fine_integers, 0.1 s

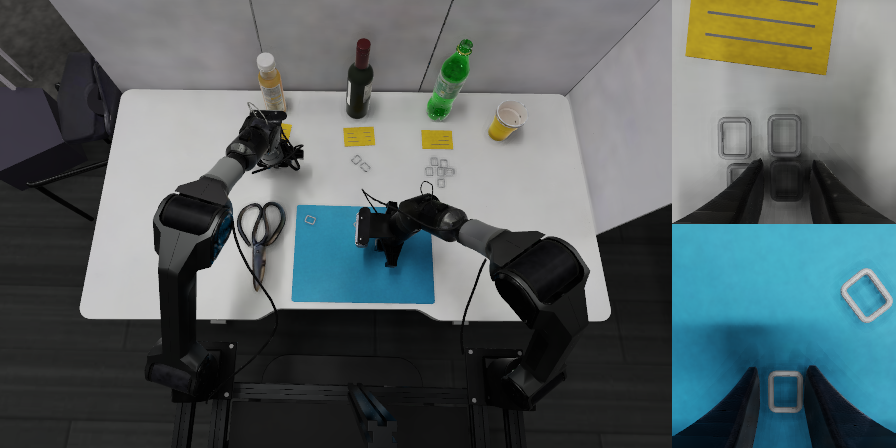R 284 -61 15, -1 24 -97, 100 -5 -2, 24. L 486 194 18, 24 0 -97, -1 -100 0, 25. Camera 40 47 912, 30 -1 -95, 2 -100 1
28398,-6098,1540,-21360,-20304,-2371,2445,48626,19368,1845,31165,-115,3763,2518

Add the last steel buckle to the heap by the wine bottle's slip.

28558,-6208,1041,-21373,-20343,-2437,1016,48116,19782,3672,31271,-120,3634,2500
